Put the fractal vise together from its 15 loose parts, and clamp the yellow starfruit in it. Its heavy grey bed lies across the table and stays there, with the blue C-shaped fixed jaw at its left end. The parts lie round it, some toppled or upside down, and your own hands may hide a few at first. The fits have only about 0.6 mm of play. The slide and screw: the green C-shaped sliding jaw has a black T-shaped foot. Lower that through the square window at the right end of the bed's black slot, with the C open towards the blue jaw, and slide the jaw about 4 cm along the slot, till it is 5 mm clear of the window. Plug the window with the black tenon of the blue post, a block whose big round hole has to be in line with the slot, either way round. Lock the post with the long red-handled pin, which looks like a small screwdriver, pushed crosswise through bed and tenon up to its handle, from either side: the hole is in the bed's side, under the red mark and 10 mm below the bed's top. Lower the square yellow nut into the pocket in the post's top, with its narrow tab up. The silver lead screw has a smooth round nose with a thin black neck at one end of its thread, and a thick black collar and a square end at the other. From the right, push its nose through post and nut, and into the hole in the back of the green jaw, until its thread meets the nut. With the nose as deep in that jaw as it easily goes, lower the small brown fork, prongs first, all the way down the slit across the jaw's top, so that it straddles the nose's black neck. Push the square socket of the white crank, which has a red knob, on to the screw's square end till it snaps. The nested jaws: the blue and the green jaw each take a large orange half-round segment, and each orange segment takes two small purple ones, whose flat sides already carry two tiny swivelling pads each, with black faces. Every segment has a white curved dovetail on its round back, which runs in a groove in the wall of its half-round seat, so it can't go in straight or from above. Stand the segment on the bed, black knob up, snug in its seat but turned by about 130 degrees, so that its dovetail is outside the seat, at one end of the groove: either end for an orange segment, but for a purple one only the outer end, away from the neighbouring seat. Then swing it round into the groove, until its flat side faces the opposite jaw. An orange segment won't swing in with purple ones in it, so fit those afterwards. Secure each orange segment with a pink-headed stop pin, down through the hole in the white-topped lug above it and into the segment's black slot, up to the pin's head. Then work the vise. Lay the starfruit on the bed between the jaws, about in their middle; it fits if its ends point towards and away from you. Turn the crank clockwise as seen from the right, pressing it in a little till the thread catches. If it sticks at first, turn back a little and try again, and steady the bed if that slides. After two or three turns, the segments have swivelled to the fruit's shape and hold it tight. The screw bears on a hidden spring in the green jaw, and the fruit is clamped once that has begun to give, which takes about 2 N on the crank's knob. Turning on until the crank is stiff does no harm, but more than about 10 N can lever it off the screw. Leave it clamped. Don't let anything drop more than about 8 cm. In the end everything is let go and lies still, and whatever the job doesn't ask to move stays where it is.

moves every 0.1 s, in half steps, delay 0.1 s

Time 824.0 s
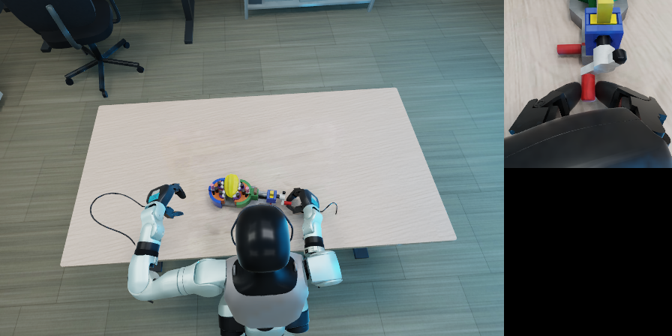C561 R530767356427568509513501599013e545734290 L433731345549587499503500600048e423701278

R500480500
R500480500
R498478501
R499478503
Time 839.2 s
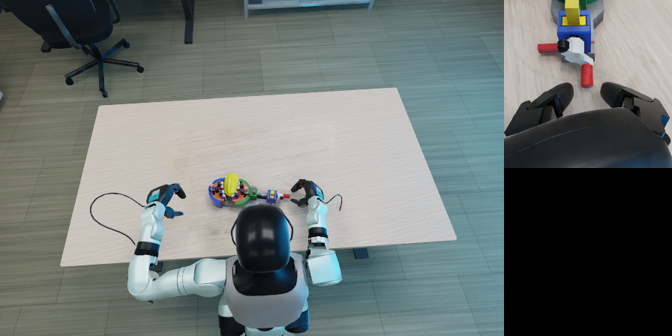C561 R535764364427567510515501599030e547732297 L433731345549587499503500600048e423701278

R491498501
R491500501
R494500501
hold
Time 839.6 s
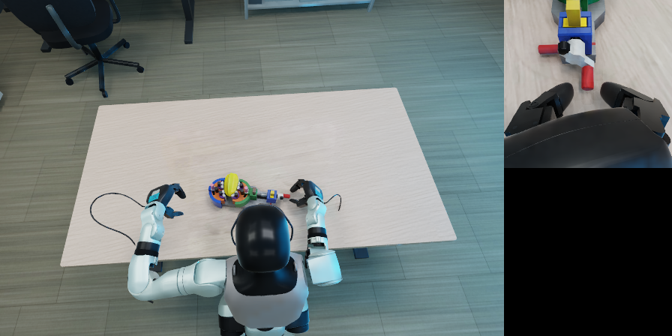C561 R534764364427568510514500599030e547732297 L433731345549587499503500600048e423701278

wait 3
R497502499
R496502500
R491508501
R487512501
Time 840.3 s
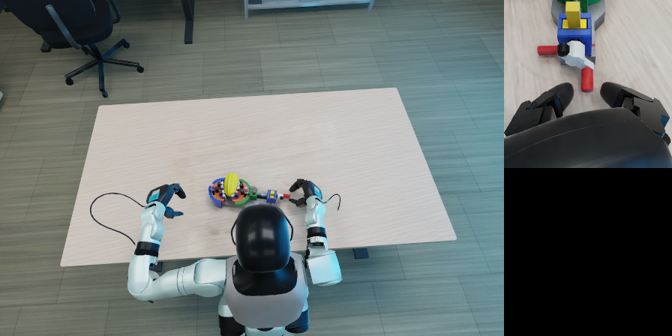C561 R533764364427568510514500599030e547732298 L433731345549587499503500600048e423701278

R486514500
R487512501
R488512500498500501500
R491508501
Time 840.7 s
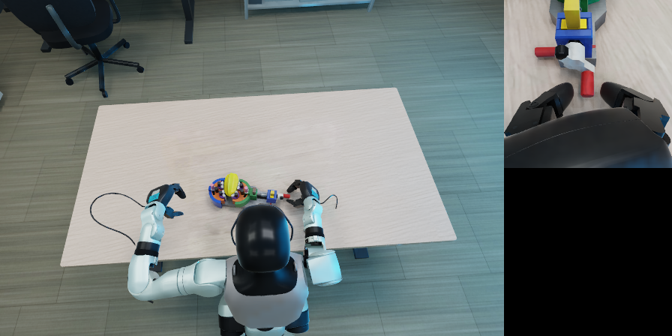C561 R531766365427568510514500599030e546732298 L433731345549587499503500600048e423701278

R493508500
R491508501
R491508501
R494506499
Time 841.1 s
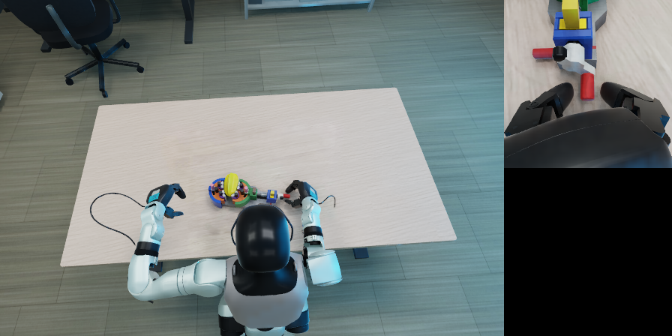C561 R530768365427568510514501599030e545732299 L433731345549587499503500600048e423701278

R497502499500500500468
R498500501501500502468
R500500500500500500478
R500500500500500500490
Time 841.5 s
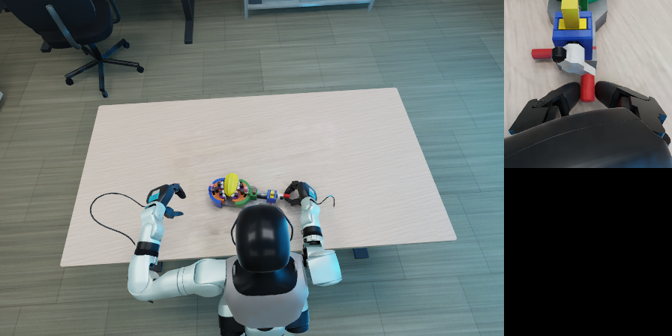C561 R529768365427568510514501599014e545732299 L433731345549587499503500600048e423701278

R500500500500500500490
R500500500500500500490
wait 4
R500496504
R503492508
R503488512
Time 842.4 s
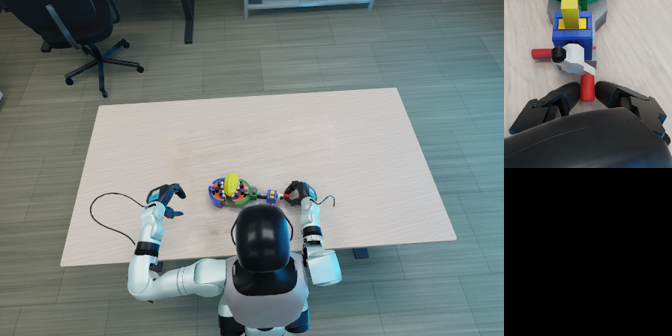C561 R529768365427568510514501599014e545732299 L433731345549587499503500600048e423701278

R504490510
R503490508
R501486506
R501484509
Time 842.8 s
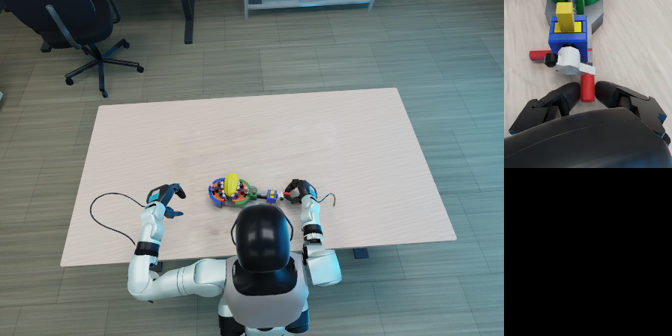C561 R529767366427568509514501599014e545731300 L433731345549587499503500600048e423701278

R501480509
R500478507
R500480504
R499480503
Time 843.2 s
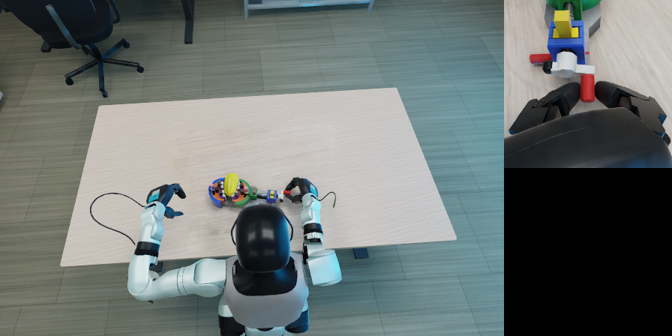C561 R530764367427568509514501599014e545731301 L433731345549587499503500600048e423701278

R500480500
R500482500
R498484497
R499484494
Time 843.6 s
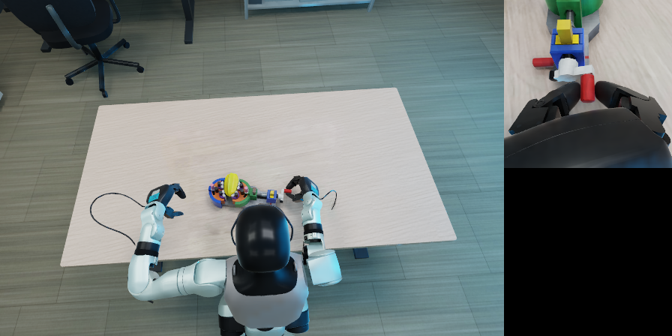C561 R530761367427568510514501599014e545731300 L433731345549587499503500600048e423701278

R499484494
R497486492
R496488490
R495488489
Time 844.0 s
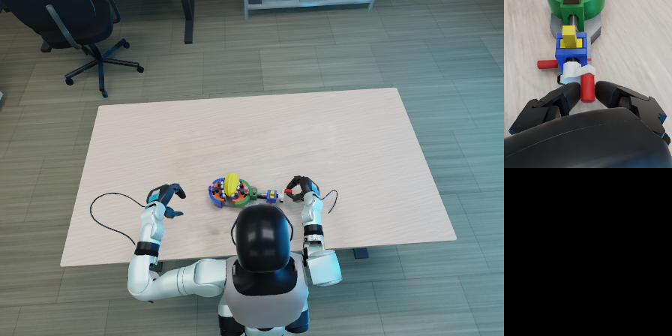C561 R530759366427568510514501599014e545732299 L433731345549587499503500600048e423701278

R495490489
R496490486
R496490486
R496492486
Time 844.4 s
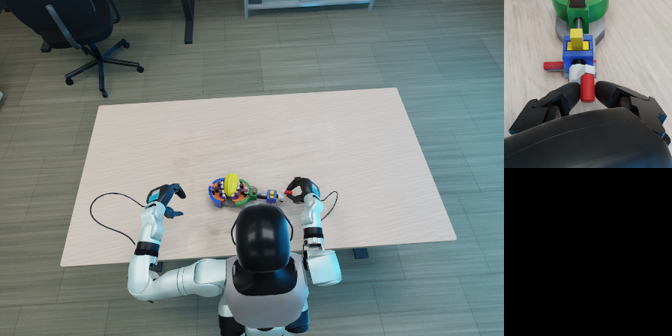C561 R530758364427568510514501599014e545733297 L433731345549587499503500600048e423701278

R496494486
R496496486
R497498483
R497498483
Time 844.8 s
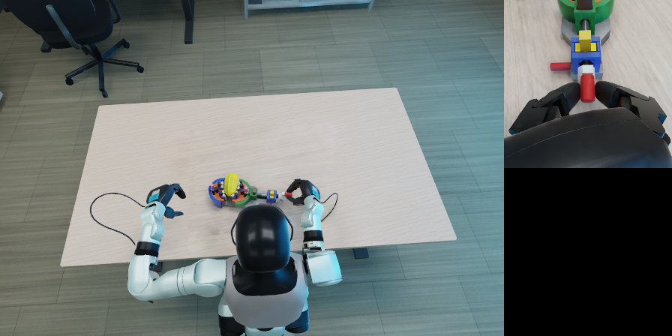C561 R530757361427567510514501599014e544733294 L433731345549587499503500600048e423701278

R498500485
R498502485
R498504485
R499504487
